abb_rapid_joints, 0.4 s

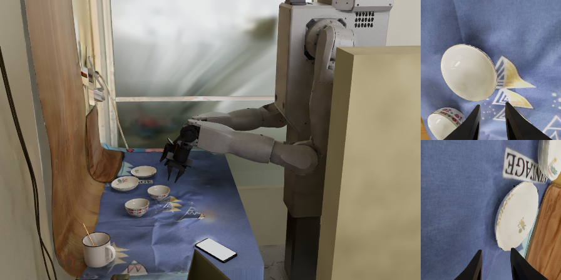R joints -3 -13 18 91 77 -7 45, 616 -138 56, 69 13 -72, 70 13 70, 27. L joints 10 10 -17 -93 -80 8 81, 589 130 92, 33 -6 -94, -93 16 -33, 25. Torso joints -241. Base. Camera 644 1881 892, -11 -93 -34, -99 12 0
T_ROB_R: MoveAbsJ [-2.7,-12.9,17.8,91.2,76.9,-7.1,45.3], vmax, fine, tool0;
T_ROB_R: g_MoveTo 27.2;
T_ROB_L: MoveAbsJ [10.2,9.7,-17.4,-93.2,-79.5,8.1,80.6], vmax, fine, tool0;
T_ROB_L: g_MoveTo 24.9;
Set_torso [-241.5];
Set_base [0.0,0.0,0.0];

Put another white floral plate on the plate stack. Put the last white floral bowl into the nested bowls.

T_ROB_R: MoveAbsJ [-2.8,-12.7,17.7,90.9,77.1,-7.3,44.4], vmax, fine, tool0;
T_ROB_R: g_MoveTo 27.9;
T_ROB_L: MoveAbsJ [10.2,10.0,-18.5,-92.7,-78.9,8.6,80.2], vmax, fine, tool0;
T_ROB_L: g_MoveTo 25.9;
Set_base [-0.3,0.0,0.0];
